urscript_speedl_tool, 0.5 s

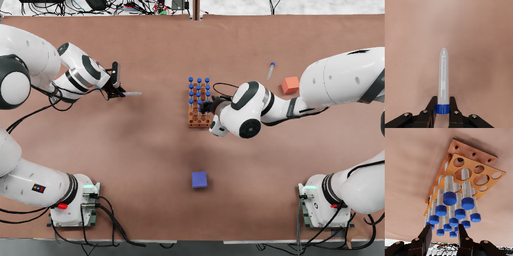R 62 899 460, -31 72 62, -91 -3 -42, 42. L -357 1006 557, 34 94 0, 4 -1 -100, 21. Camera 1045, -1 94 35, 100 1 0

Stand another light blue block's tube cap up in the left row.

speedl(in_tool([-0.097, -0.072, 0.045, 0.22, 0.00, 0.12]), a=5) # right
rq_move(135) # right
speedl(in_tool([0.091, 0.059, 0.001, -0.22, -0.19, 0.36]), a=5) # left
rq_move(255) # left
